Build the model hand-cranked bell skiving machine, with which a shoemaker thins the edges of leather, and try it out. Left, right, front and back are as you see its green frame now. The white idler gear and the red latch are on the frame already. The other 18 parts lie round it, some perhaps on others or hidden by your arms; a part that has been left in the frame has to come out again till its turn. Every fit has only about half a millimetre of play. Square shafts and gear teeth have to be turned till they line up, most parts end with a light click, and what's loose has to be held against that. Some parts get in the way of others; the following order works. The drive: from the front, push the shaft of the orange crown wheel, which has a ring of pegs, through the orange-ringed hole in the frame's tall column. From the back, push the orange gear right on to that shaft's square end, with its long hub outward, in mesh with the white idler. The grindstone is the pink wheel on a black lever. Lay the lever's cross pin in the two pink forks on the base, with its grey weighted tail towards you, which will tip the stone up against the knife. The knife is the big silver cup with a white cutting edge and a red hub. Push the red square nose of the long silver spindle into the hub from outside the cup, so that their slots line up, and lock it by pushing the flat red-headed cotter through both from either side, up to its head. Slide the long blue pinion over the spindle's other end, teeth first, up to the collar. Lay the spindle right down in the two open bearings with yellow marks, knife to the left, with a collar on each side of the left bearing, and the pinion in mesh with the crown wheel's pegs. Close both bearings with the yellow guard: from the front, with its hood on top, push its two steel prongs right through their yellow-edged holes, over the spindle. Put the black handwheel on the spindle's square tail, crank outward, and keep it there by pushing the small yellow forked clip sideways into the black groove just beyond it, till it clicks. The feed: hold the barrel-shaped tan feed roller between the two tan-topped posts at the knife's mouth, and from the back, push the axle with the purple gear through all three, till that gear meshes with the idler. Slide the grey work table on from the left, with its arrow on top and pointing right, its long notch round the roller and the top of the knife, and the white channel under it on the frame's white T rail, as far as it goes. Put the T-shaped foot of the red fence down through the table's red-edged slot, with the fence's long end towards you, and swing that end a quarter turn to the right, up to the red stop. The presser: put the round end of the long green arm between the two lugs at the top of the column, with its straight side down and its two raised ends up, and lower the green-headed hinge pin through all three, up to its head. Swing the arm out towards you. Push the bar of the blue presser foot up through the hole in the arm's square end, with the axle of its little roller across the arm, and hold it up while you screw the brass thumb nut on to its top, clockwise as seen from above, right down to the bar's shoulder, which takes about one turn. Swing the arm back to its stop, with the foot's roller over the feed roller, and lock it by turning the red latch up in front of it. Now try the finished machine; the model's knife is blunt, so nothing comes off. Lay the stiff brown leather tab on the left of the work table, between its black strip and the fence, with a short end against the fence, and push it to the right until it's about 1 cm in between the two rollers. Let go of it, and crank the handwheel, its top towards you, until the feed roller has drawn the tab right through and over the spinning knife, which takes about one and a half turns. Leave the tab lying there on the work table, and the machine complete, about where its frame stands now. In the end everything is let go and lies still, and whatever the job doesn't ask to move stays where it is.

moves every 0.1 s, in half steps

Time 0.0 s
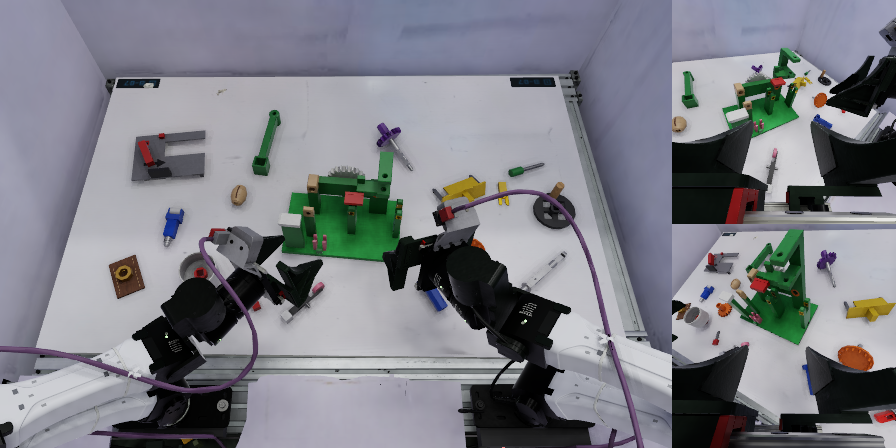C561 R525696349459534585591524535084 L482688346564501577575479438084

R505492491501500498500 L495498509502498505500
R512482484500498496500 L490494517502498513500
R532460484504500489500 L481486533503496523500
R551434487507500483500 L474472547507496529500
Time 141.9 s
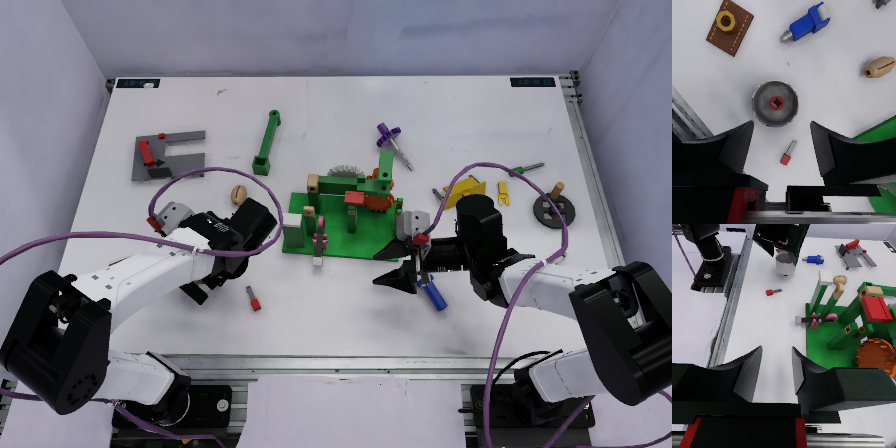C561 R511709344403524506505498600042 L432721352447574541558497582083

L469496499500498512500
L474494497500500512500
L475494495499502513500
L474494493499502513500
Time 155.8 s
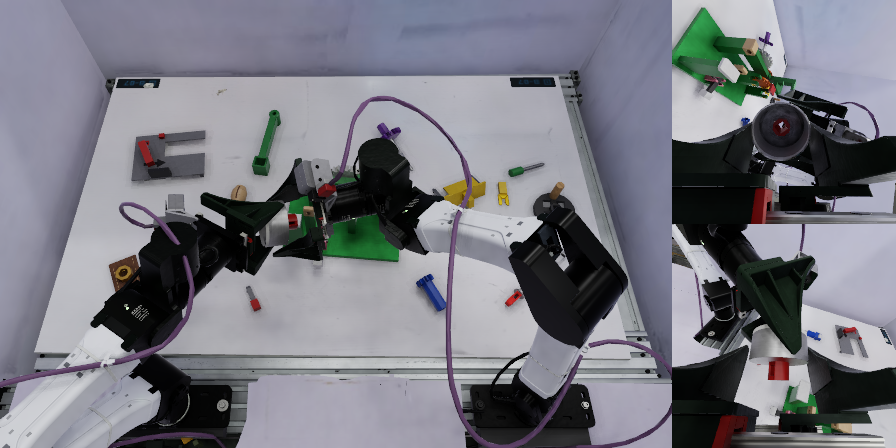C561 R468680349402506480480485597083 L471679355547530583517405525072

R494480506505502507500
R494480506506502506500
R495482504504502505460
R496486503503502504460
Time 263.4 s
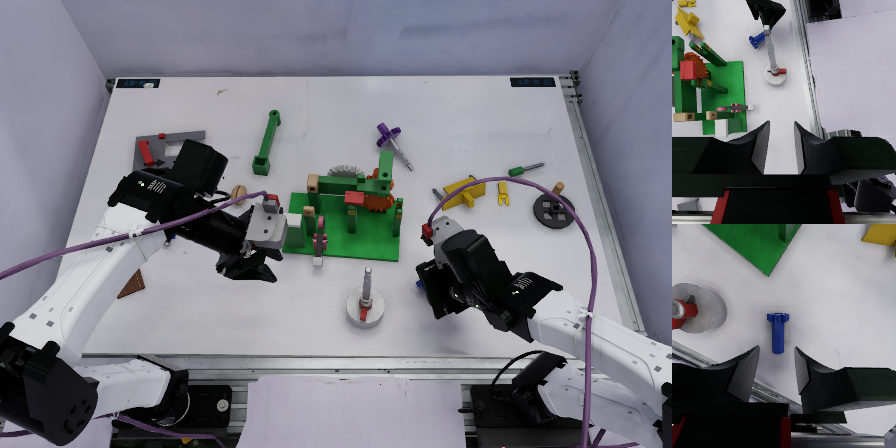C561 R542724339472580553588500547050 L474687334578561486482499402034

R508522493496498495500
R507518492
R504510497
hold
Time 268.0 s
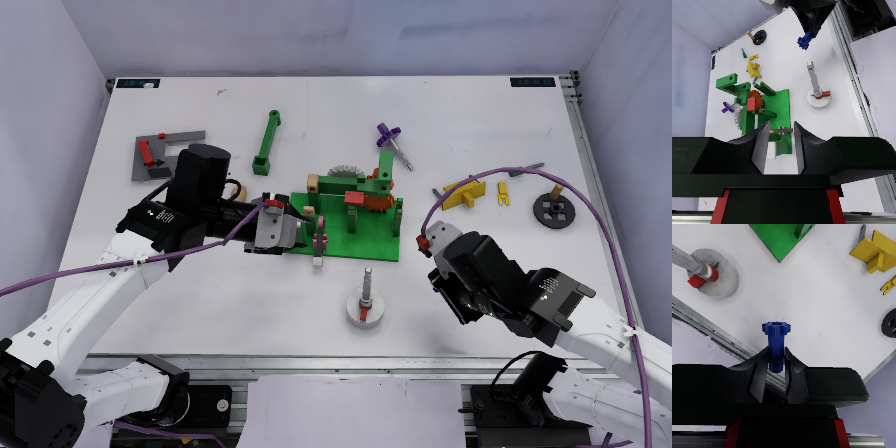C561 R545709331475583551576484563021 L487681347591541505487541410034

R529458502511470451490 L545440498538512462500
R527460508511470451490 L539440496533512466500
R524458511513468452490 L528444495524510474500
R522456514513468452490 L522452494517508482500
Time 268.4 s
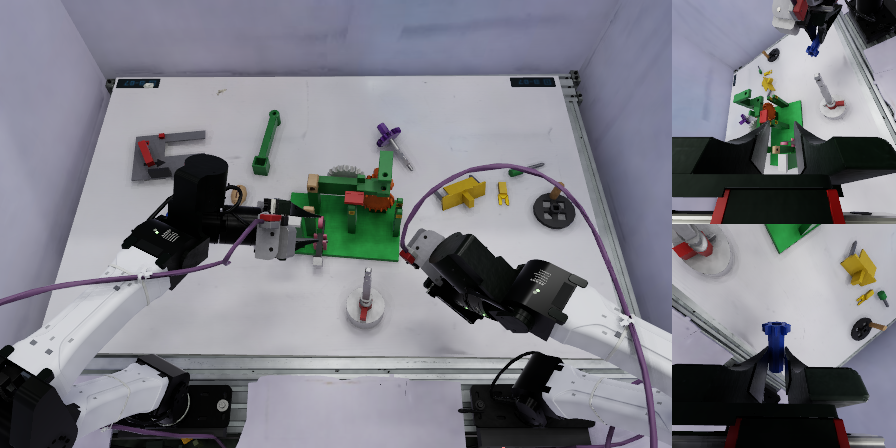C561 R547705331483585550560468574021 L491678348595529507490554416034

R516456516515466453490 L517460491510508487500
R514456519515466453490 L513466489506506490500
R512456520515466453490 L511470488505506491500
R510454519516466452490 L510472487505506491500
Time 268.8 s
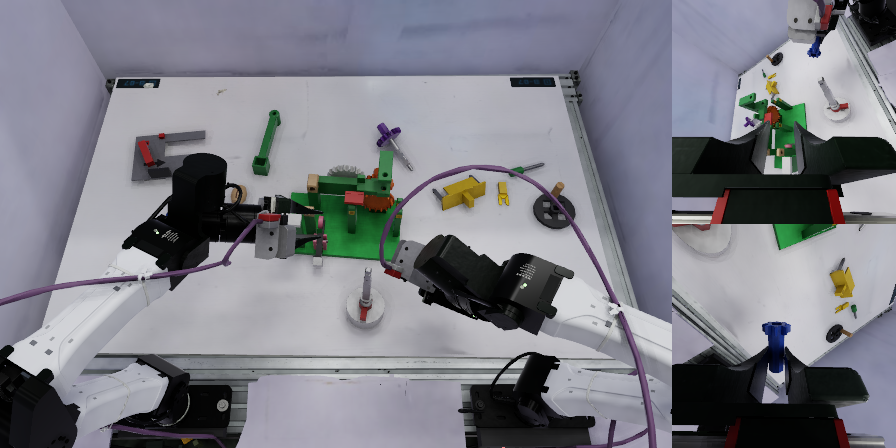C561 R547701332490585551538456581021 L492676348596527507490556418034

R506452522516466452490 L510476487504506493500
R504452521516466452490 L505482491503504495500
R503450523515466453490 L502492497
R501450523517466454490
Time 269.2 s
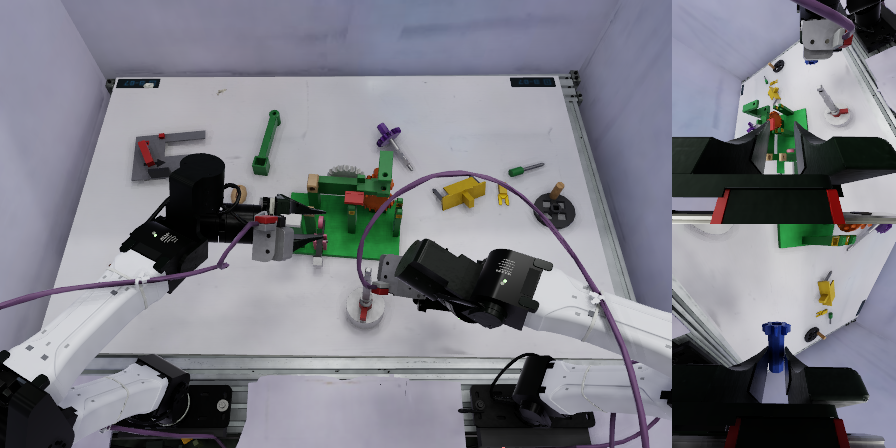C561 R545697334497584554513447584021 L493673346597524505490558419034

R496448523517466454490
R493450524517466452490
R490448522517464452490
R490448522517464452490
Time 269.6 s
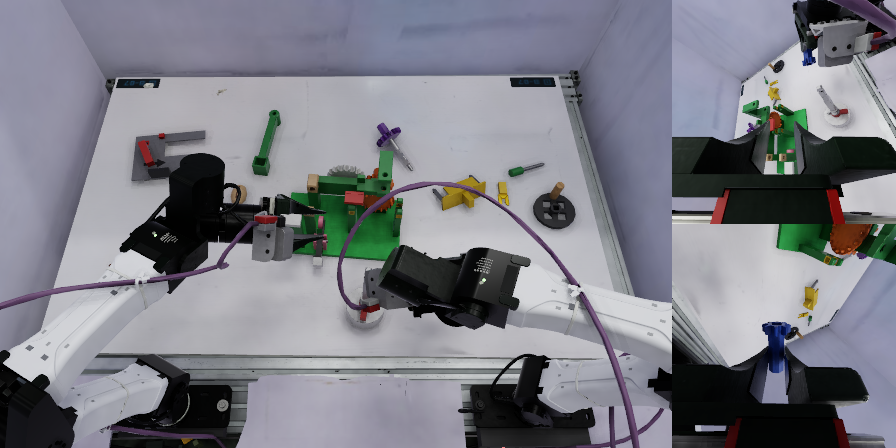C561 R542693336502582557487443581021 L493673346597524505490557419034

R487446520517464452490
R484446521517466452490
R479446521518466451490
R479446521518466451490
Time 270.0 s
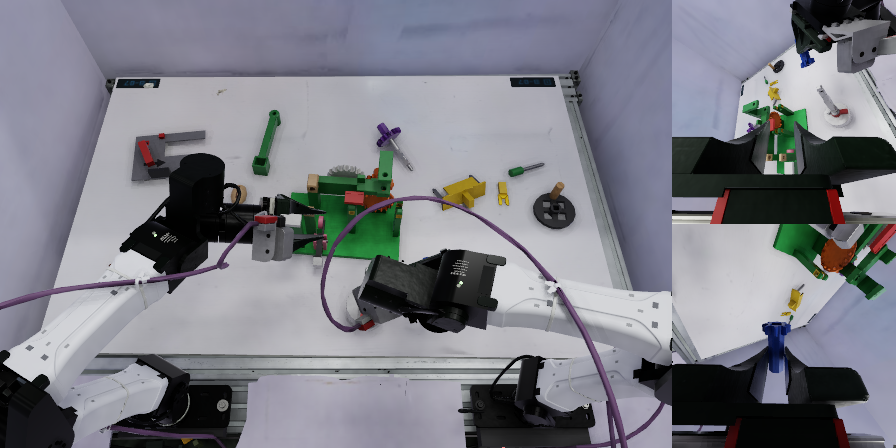C561 R538689337506579561462445574021 L493673346597524505490557419034

R477446517518464451490
R475444516520464452490
R472444514520464452490
R470444513521464450490
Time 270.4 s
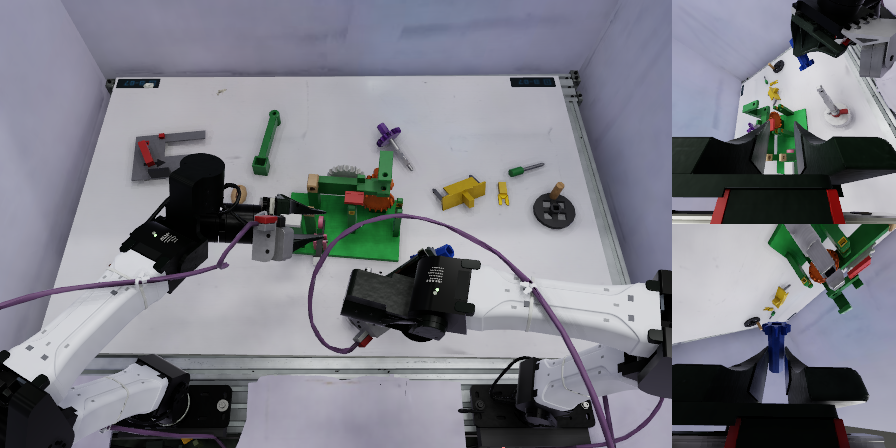C561 R532685338508574567440450563021 L493673346597524505490557419034

R466446511521464450490
R465446510521464450490
R461446508524464449490
R460444505524464449490
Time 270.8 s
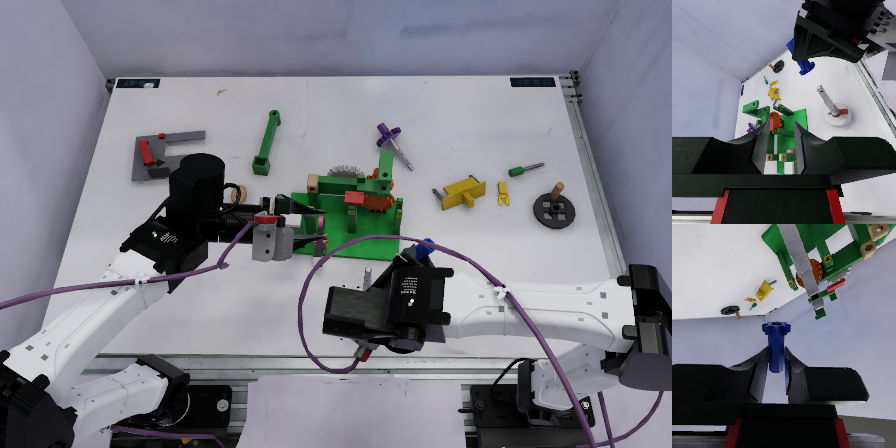C561 R525682338509569572421460548021 L493673346597524505490557419034

R457444503524464449490
R456444501524464449490
R454444500526466450490
R454446497527466448490
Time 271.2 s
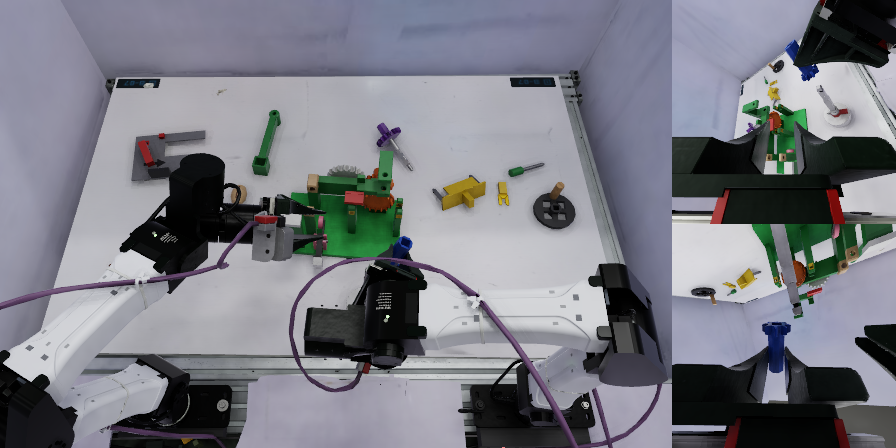C561 R517679337508563578408474531021 L493673346597524505490557419034

R468454500523474460490
R471456498522476462490
R474456497521478466490
R470456497521478466490
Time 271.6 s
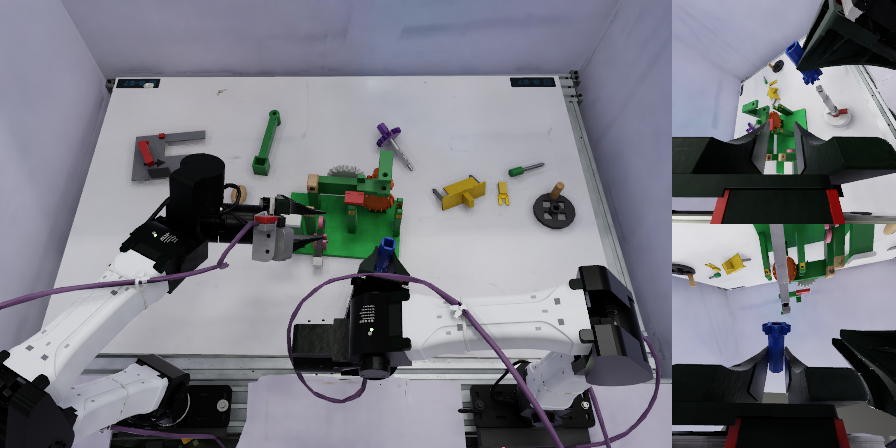C561 R512677335507558581403485519021 L493673346597524505490557419034

R476462498520484472490
R483470502518488476490
R487476502517490478490
R487480499516488479490
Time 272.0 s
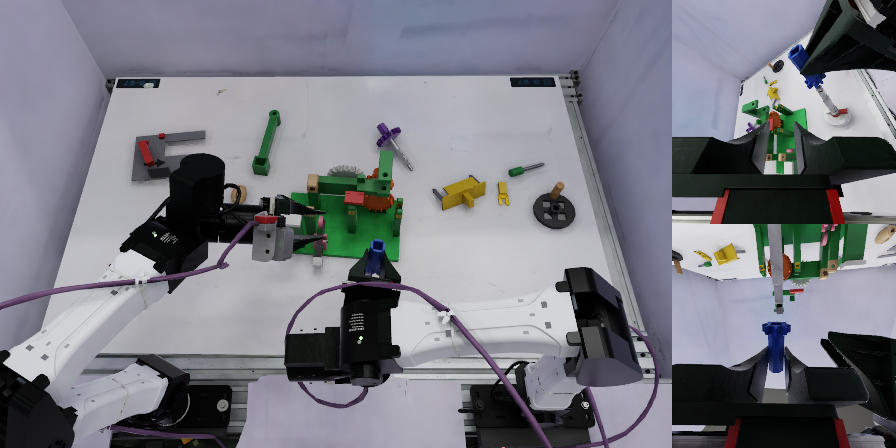C561 R509677335507555583401492513021 L493674346597524505490557419034

R487480499517490482490
R492486502515492485490
R495492504514494487490
R497494505513496489490
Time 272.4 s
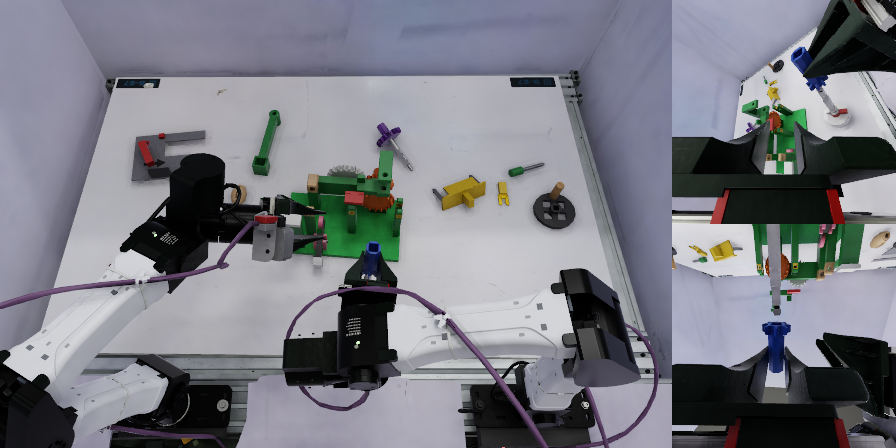C561 R508677334506554584401495511021 L493674346597524505490557419034

R500492504513496489490
R498488503513496489490
R500486504513496489490
R500484504513498489490
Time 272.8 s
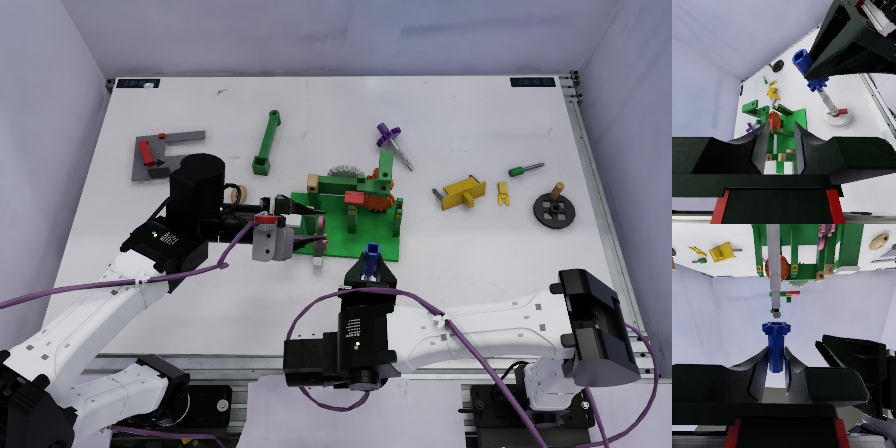C561 R508678334506554584401495510021 L493674346597524505490557419034

R500484504513498489490
R500486504512498491490
R501486503509498491490
R503488502506498497490
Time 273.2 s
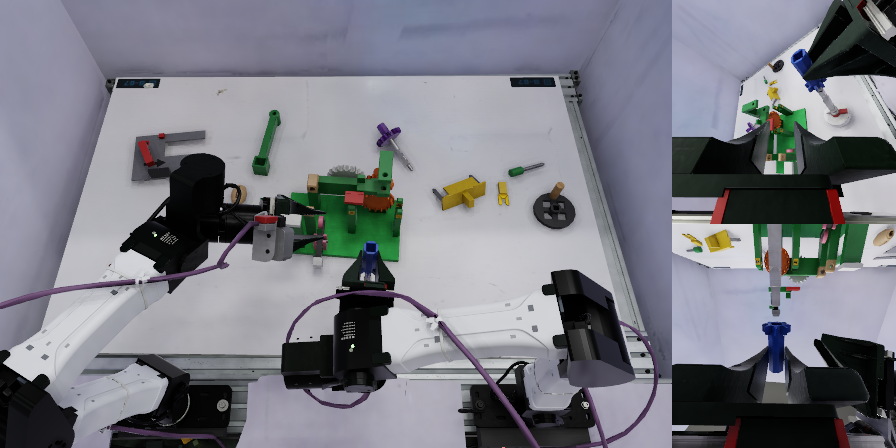C561 R508677335507550586400498509021 L493674346597524505490557419034

R503492499
R502496501
hold
hold
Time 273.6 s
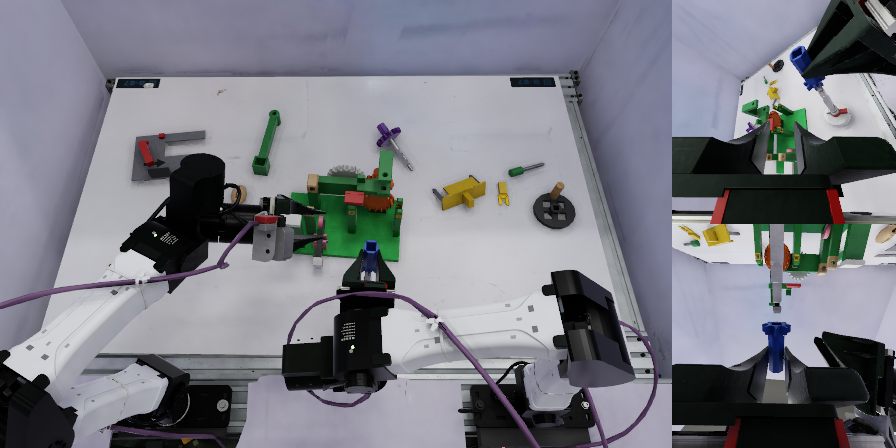C561 R508676335507548587400499508021 L493674346597524505490557419034

hold
R500508500498500499490
R500514500497500498490
R501516498
R501514498
R500514500
R500512500
R500512500
R500512500
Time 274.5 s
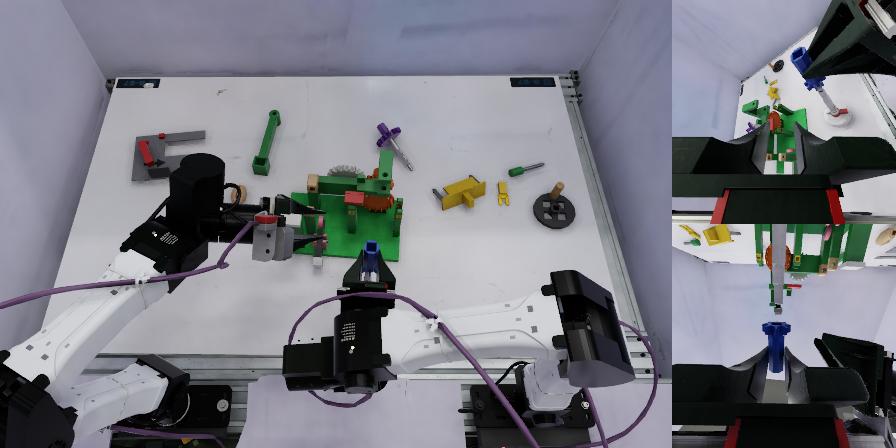C561 R508677335507548587400500508021 L493673346597524505490557419034

R500512500
R498512499
R496512500
R497510498
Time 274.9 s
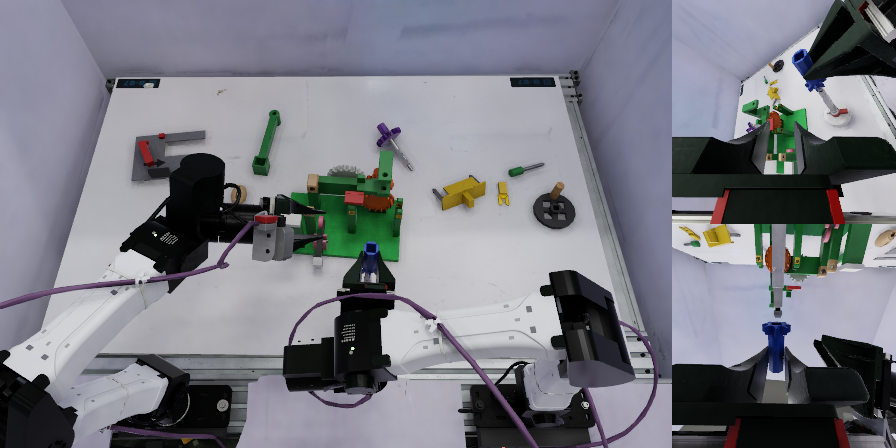C561 R508677335507548587400500508021 L493673346597524505490557419034

R498510499
R498510499
R498510499
R498510499
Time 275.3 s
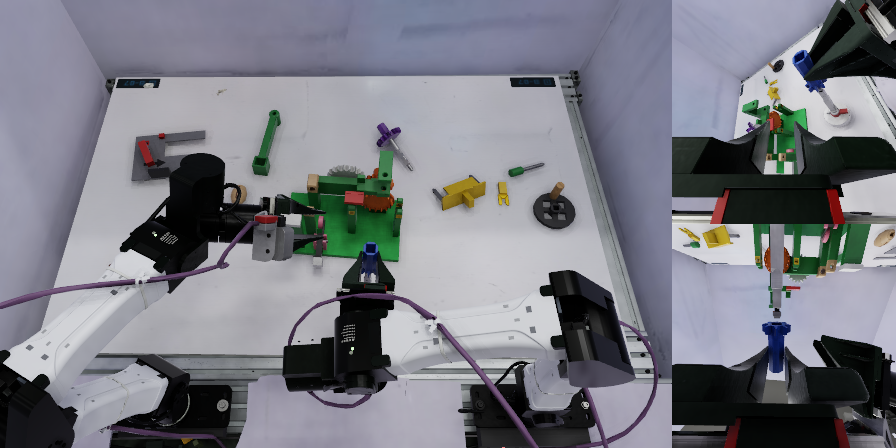C561 R508678335507548587400499508021 L493673346597524505490557419034

R498510499
R498512499
R501510498
R501508498
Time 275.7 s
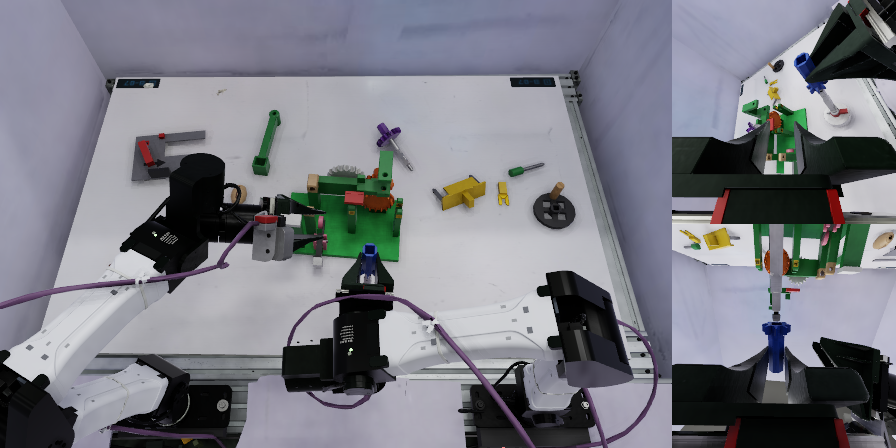C561 R508679335507549587400500508021 L493673346597524505490557419034

R501506498
R500506500
R500506500
R500506500
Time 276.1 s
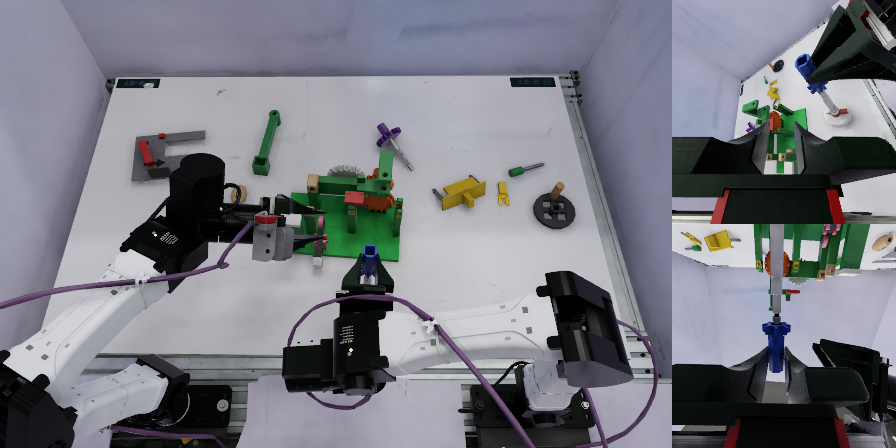C561 R508679334507549587400500508021 L493673346597524505490557419034

hold
hold
R500504500
R500504500
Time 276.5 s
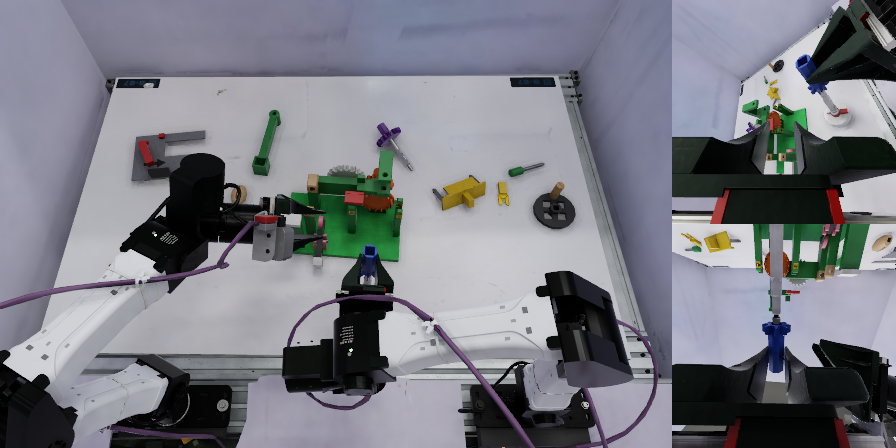C561 R508680334507549587400500508021 L493673346597524505490557419034

R500504500
R500504500
hold
R500504500
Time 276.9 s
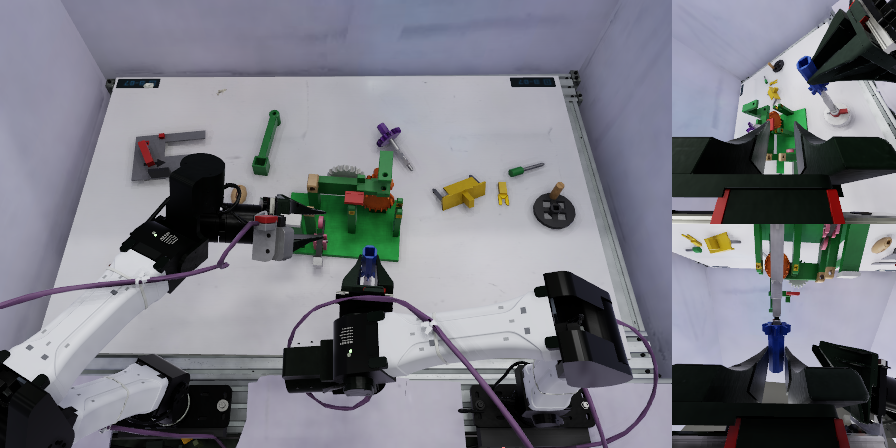C561 R508680334507549587400500508021 L493673346597524505490557419034

hold
hold
R500502500
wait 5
R502506501501502503490
R503512502501504503490
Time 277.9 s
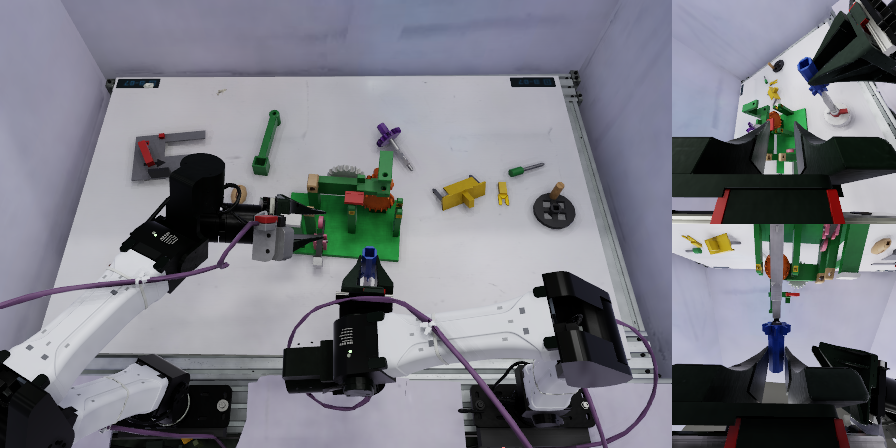C561 R508681334507549587400500508021 L493673346597524505490557419034

R503514504
R501514503501506503490
R501514503500508504490
R502512501500508504490
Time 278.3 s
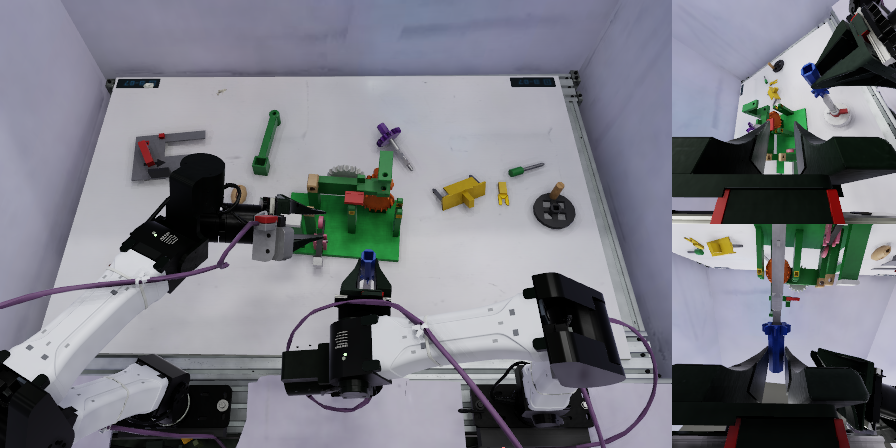C561 R507684334509549587400502509021 L493673346597524505490557419034

R503512502502508505490
R503512502501510507490
R505510503501510507490
R505512503502510505490
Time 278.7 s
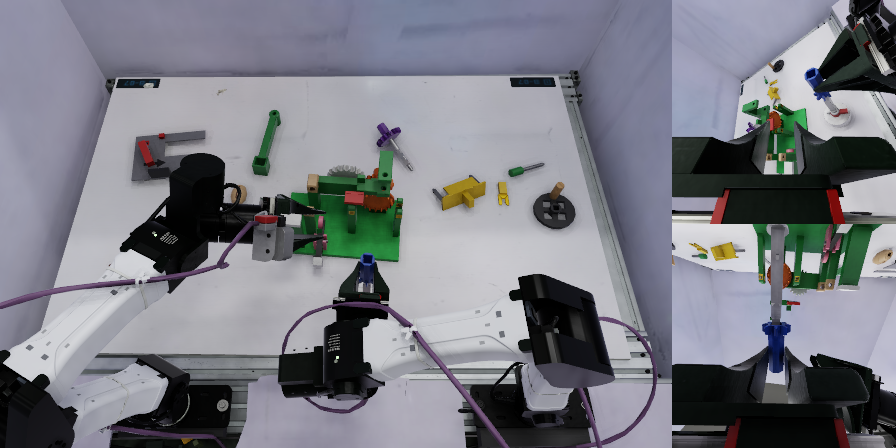C561 R507687334511549586401502511021 L493673346597524505490557419034

R505510503502508505490
R505508503502508505490
R505504503502506505490
R507504504500506504490
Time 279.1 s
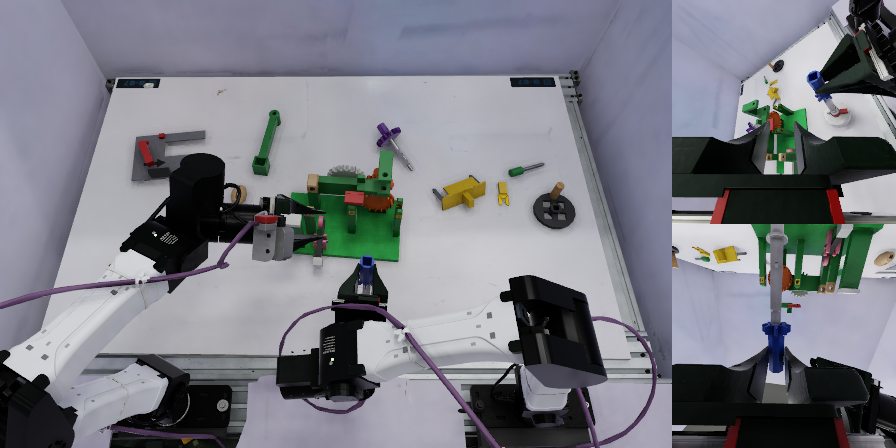C561 R507688334512549586401502512021 L493673346597524505490557419034

R507504504500504504490
R507506504500504504490
R505508503500504504490
R504510505500504504490
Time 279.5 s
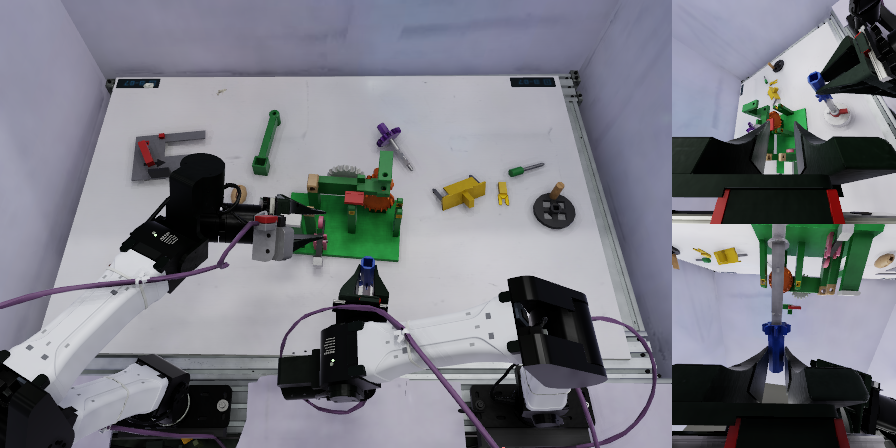C561 R507689334512549586401502512021 L493673346597524505490557419034

R503514504500504504490
R504516505500504504490
R503514504500504504490
R503512504500504504490
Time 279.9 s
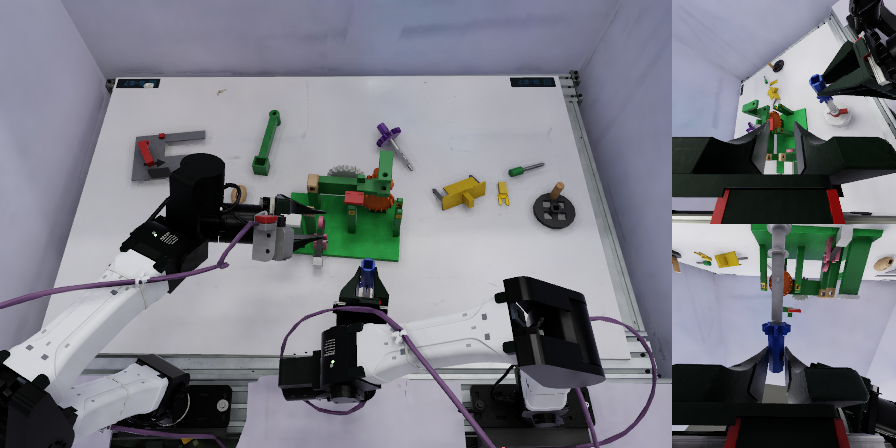C561 R507691334512549586401502513021 L493673346597524505490557419034

R503508504500504504490
R503508504
R504508505
R503508504
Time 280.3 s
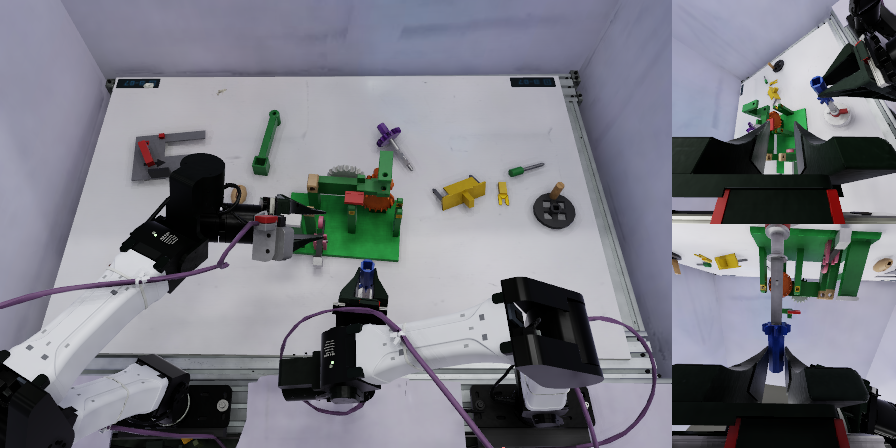C561 R507692334512549586401501513021 L493673346597524505490557419034

R503510504
R503514504
R503518504
R503522504
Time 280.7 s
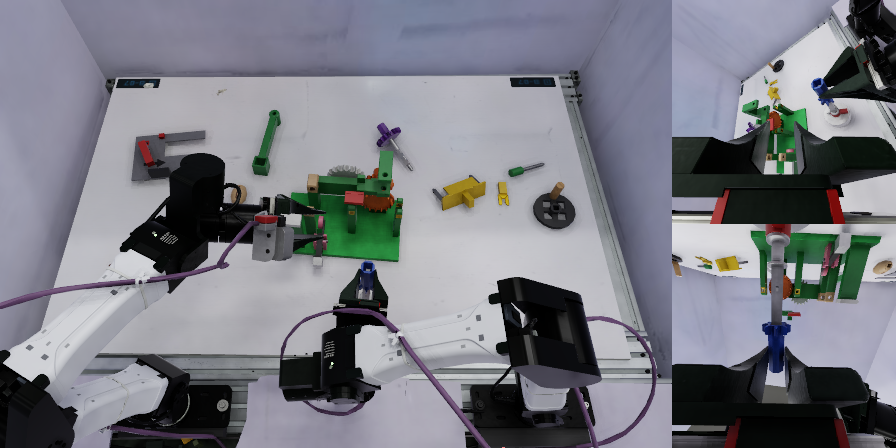C561 R507694334512549586401501513021 L493673346597524505490557419034

R503518504
R503516504
R503518504
R503516504
